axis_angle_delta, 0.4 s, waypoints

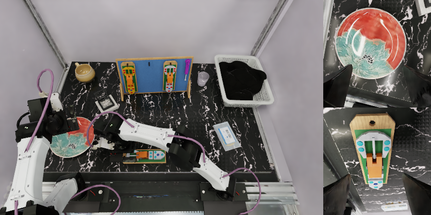R 164 82 69, 0 -2 -100, 100 1 0, 84. L 234 369 170, 60 18 -78, 27 -96 -1, 84. Camera -124 -21 889, 54 -2 -84, 0 -100 2

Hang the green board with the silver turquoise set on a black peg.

right position: -0.2 0.4 -2.8; rotation: 0.95 -0.32 0.00 1.5; gripper: 8.4
left position: 0.0 0.0 0.0; rotation: 0.44 -0.88 0.17 0.1; gripper: 8.4
